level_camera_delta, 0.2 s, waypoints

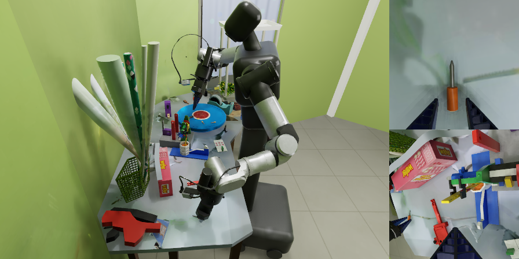R -5 615 1097, -35 81 -47, 23 56 80, 0. L 32 870 603, -23 97 10, 39 0 92, 33. Camera 886, 0 57 82, 100 0 0

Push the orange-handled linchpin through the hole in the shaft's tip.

R500500500 L500501501500500500467
